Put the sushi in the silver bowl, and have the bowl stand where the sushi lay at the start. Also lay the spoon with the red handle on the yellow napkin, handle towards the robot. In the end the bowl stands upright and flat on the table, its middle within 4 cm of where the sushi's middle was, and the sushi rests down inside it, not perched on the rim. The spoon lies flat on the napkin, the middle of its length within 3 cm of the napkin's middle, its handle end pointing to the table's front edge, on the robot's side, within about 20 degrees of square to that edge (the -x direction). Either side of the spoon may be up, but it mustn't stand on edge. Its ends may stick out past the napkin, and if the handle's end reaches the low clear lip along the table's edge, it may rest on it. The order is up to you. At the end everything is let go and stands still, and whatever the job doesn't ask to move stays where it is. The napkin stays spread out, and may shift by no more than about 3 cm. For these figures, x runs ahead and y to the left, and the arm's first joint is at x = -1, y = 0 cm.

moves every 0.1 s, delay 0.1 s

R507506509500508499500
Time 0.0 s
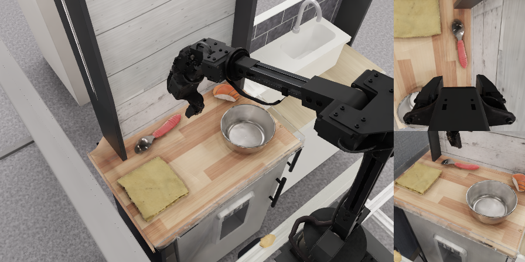C555 R493644370476596517553528420051

R515509518499514498500
R518512523499517497500
R522514527499519497500
R522513528500518497500
R522513526499518497500
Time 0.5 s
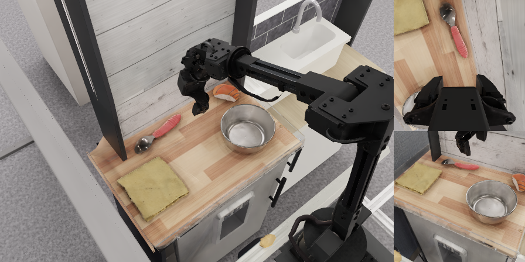C555 R500649377483597519532524408051

R521512527500518497500
R521512528500519497500
R521512527499519497500
R521512527499518497500
R521512525499517497500
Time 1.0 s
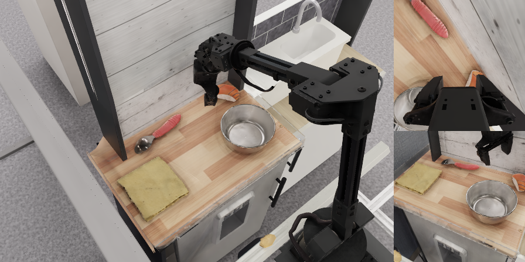C555 R509656388493597522500522402051

R519511522500515497500
R515508518500511498500
R511508513500507498500
R509509510500505498500
R508509508500504498500
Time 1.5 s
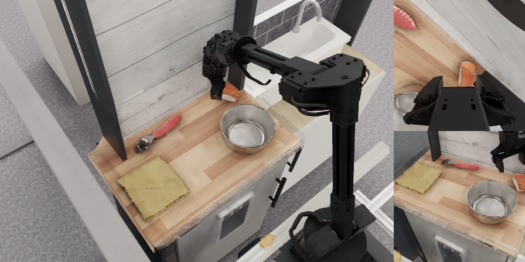C555 R515662395500598521481521404051

R507506508500503499500
R506504508500503499500
R505504508501503499500
R505504507501503499500
R506505507
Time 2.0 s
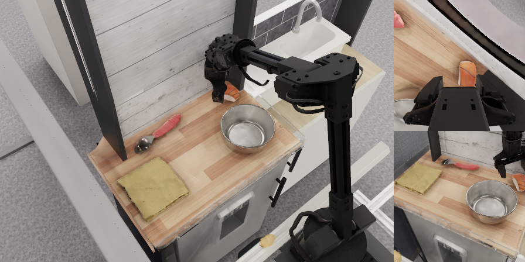C555 R517666397502598520476519405051

R505502507501502499500
R504499506
R504498505
R503497504
R503497504
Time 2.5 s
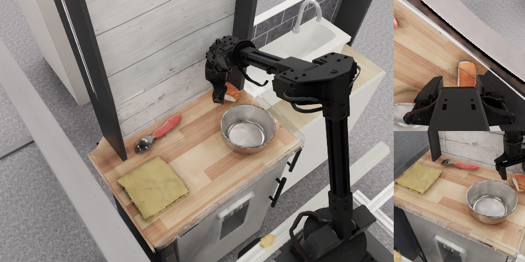C555 R518668397502598520474520405051

R503499503
R502499502
hold
hold
hold
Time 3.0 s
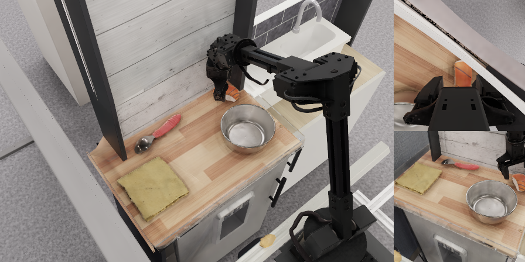C555 R518667399503598521474521406051

hold
R500506500
R500512500
R500514499
R500509499
R500507500
R500508499
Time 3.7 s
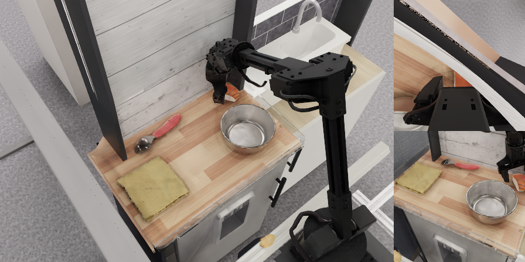C555 R518670399503598522474522406051

R501509499
R501509499
R500510498
R500508498
R500505497
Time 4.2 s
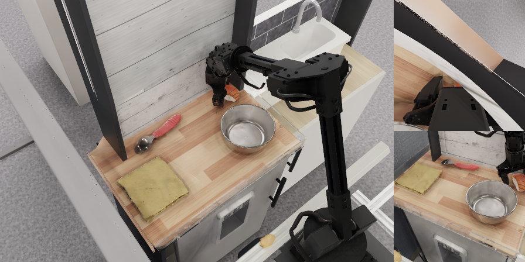C555 R518674400503598522473522406051

R500502498
R501501499
R500501499
R500501499
R500501499
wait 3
R500500500500500500466
R500500499500500500466
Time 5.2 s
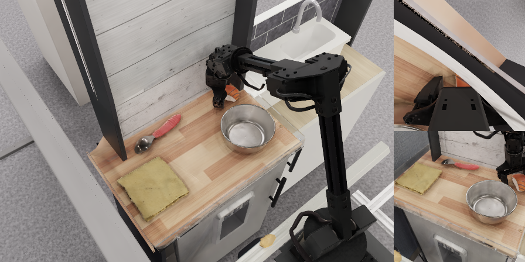C555 R518674399503598521473521406044

R500500500500500500479
R500501500499500500487
R500500499499500500487
R500500499500500500487
R500479500
R500457500
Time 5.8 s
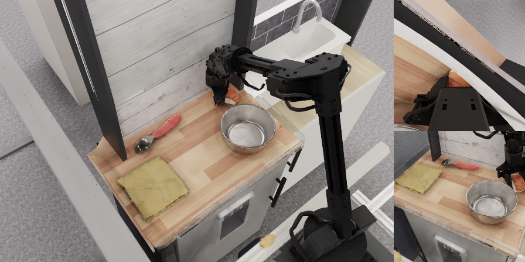C555 R518674399503598521473521406030

R500453500499492500490
R498458500499484501490
R502473490497484501490
R506481483497484500490
R508487477497484500490
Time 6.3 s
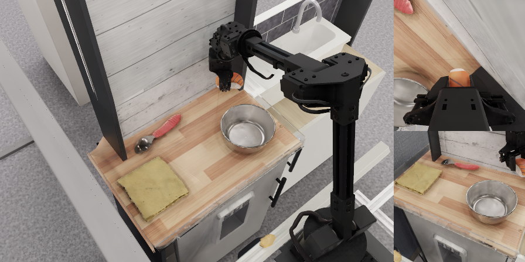C555 R519659397502598518495518402030

R508494474496483500490
R508496474496483500490
R509496474496484500490
R508495474496484501490
R508496474496483501490
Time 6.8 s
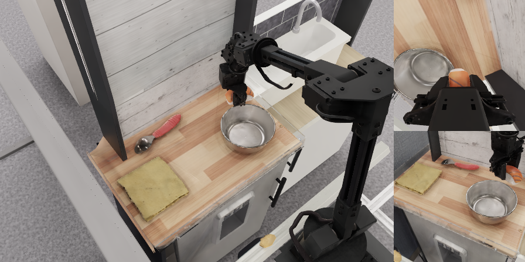C555 R523658383500600509526508404030

R508496476497485500490
R506496480498487500490
R504496484498489501490
R502497491499494501490
R501500494499496501490
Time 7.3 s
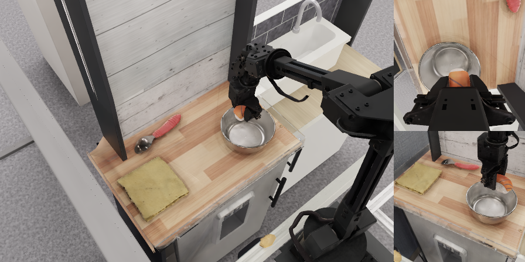C555 R526657373499600503548503412030

R501503494499496501490
R501504494499496500490
R501503495499496500490
R501503495500496501490
R501504495500496501490
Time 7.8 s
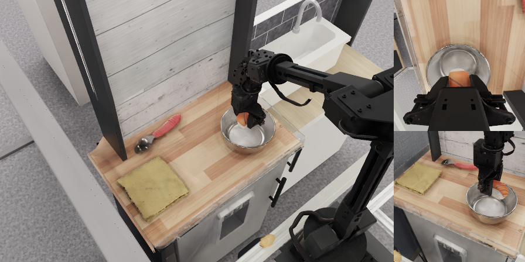C555 R527660370500600499554499416030

R500503495500496501490
R499500498
R499498500
R498497501
R498497500
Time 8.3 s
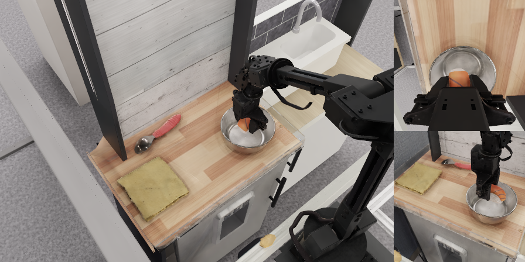C555 R528661368500600498557499418030

R499498500
hold
hold
R500511500
R499520500
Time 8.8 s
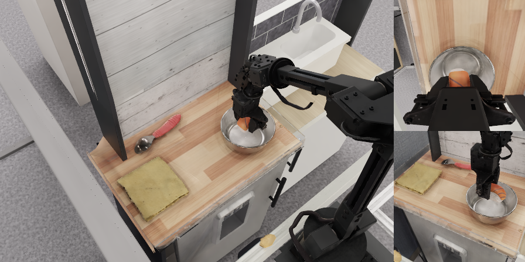C555 R528661369499600500557501418030

R500522499
R501515498
R501513498
R500513499
R501513498
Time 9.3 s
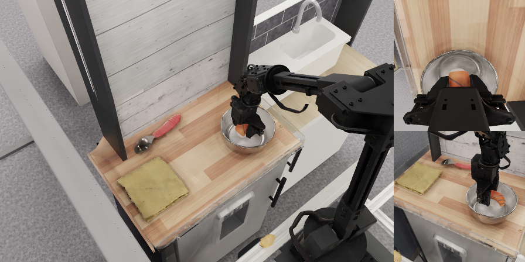C555 R527668369498600501557502418030

R501511498
R500510499
R500510499
R501510499
R501510498
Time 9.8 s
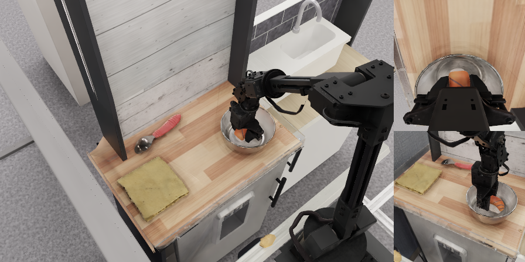C555 R527672369498600501557502418030

R501507498
R501503499
R500502499
R501503499
R501503499
R500502499
R501502499
hold
R500501499499500500521
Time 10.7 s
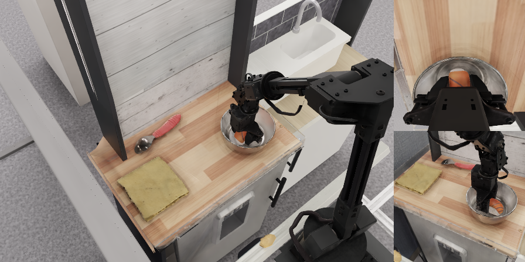C555 R527674369498600501557501418030

R500501499499500500521
R501500500500501500515
hold
hold
hold
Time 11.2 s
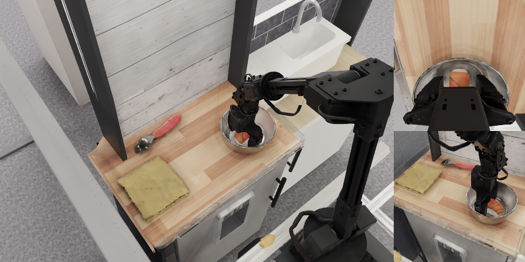C555 R527674369498600500557501418050

hold
R497477500501498499500
R494454500502497498500
R479462502505494498500
R465479505508491498500
R458491499505488497500
R470496497503490497500
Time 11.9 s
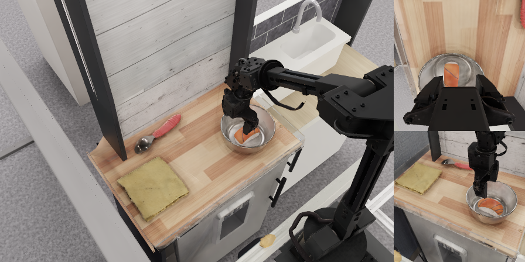C555 R522662370500600505560504420050

R471499497503491497500
R465500498504491496500
R457500498505489496500
R468500496503491497500
R469500496503491497500
